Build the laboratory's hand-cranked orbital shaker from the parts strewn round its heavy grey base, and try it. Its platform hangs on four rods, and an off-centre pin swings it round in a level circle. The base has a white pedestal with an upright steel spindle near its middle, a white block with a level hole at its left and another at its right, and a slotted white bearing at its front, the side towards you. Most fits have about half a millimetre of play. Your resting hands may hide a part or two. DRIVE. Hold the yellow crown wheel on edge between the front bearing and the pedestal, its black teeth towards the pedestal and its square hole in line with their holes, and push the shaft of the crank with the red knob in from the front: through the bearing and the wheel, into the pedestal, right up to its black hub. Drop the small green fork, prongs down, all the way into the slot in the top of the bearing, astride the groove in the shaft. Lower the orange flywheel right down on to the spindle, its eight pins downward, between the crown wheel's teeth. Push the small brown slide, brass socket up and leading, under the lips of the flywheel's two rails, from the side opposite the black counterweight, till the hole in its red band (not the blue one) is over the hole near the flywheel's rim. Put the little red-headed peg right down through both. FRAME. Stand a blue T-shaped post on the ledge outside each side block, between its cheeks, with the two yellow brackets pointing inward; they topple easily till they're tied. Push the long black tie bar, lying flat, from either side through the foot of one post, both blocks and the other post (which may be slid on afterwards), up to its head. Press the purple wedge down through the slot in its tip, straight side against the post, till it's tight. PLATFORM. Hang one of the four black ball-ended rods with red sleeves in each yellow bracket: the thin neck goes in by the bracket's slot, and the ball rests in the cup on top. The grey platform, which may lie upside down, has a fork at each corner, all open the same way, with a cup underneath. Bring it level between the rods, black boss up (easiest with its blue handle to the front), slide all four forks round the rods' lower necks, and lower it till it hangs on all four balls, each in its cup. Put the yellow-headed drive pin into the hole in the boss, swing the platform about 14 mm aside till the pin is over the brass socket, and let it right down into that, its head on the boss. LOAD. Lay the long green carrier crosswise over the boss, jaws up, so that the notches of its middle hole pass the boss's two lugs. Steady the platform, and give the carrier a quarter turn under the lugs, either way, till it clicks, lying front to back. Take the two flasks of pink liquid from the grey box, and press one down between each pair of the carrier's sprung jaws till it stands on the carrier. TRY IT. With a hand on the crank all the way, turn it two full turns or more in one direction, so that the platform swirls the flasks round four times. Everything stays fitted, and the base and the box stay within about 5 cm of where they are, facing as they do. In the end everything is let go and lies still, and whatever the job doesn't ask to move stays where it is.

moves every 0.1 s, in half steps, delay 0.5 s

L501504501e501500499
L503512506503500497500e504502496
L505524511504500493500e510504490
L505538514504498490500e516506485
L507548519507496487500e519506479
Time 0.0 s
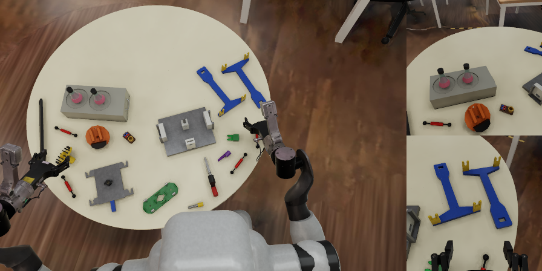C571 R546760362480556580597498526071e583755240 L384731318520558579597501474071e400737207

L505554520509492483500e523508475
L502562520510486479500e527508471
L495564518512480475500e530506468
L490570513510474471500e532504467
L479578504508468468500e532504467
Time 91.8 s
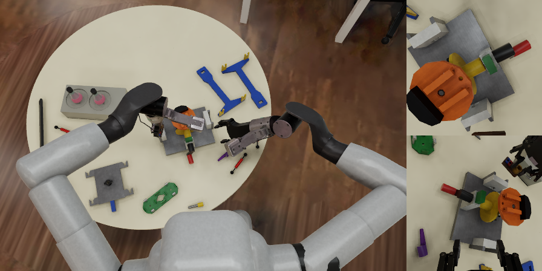C571 R512754342428568512461446575051e619691284 L460762352496599509483509402019e411669291

hold
hold
L524500508e518504510
L570500521e557508531
L587500522e569510534
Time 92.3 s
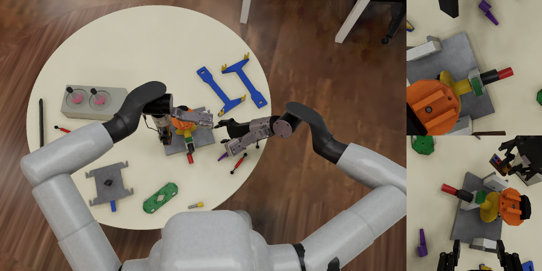C571 R512754342428569512461446575051e619691284 L466760345500600500494500400019e415670293

L552500511e541506519
L513502502
hold
hold
hold
hold
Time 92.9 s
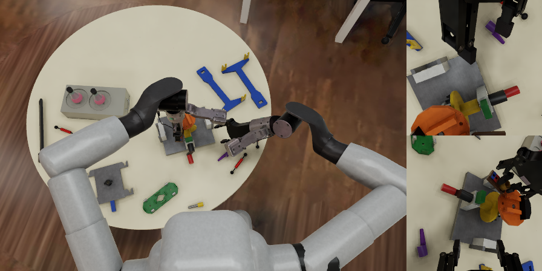C571 R512754342428569512461446575051e619691284 L478760348500600500494500400019e422671297

L504500501500488500490
L508500503500478500490
L511500503500480500490
L513500502499482499490
L513498502499482499490e514490503
L511498503501482499490e516488502
L503498509503486503490
L504498504501486501490
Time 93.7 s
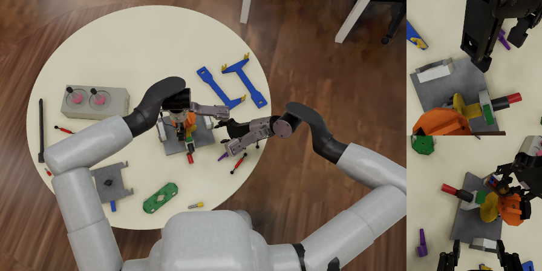C571 R512754342428569512461446575051e619691284 L479761349500600500504500400019e423672298

L508500503500484500490
L513500502500484500490
L511500503500484500490e514494503
L513498502500484500490e514492503
L503498506501484501490
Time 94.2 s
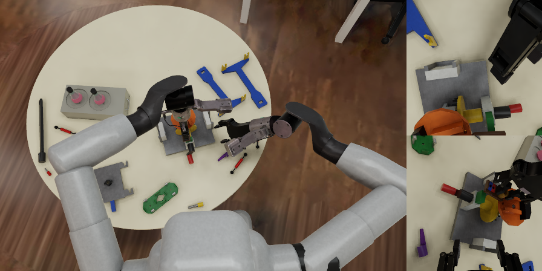C571 R512754342428569512461446575051e619691284 L482760349501600500519500402019e426671298

L507498504500482500490
L510500502500484500490
L506500503500492500490
L499498504
L499498504
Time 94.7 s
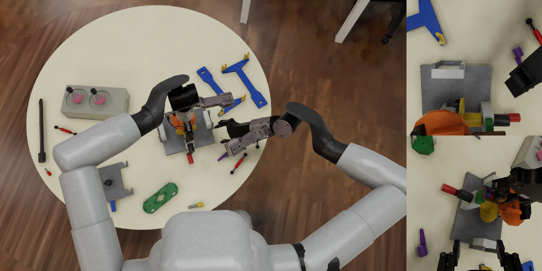C571 R512754342428569512461446575051e619691284 L484760350500600500533500406019e428672299

hold
hold
hold
L499500504
L497502508
